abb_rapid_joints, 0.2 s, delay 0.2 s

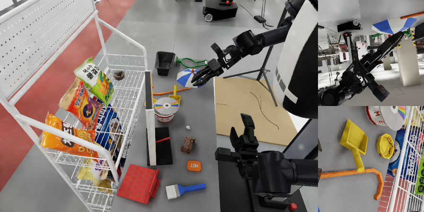R joints 43 -40 -11 -125 -31 23 8, 357 -291 65, 76 31 -58, 39 -92 1, 23. L joints 25 5 4 -116 26 79 -69, 176 -17 107, 10 -99 -2, -14 -3 99, 94. Camera 433 588 763, 9 -69 -71, -99 -13 -1
T_ROB_R: MoveAbsJ [43.2,-40.3,-10.9,-125.5,-31.3,22.6,8.0], vmax, fine, tool0;
T_ROB_R: g_MoveTo 23.2;
T_ROB_L: MoveAbsJ [25.2,5.1,4.1,-116.3,26.0,79.2,-69.2], vmax, fine, tool0;
T_ROB_L: g_MoveTo 93.6;

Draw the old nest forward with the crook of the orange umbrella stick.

T_ROB_R: MoveAbsJ [43.3,-42.7,-13.1,-123.5,-33.1,24.6,10.7], vmax, fine, tool0;
T_ROB_R: g_MoveTo 21.9;
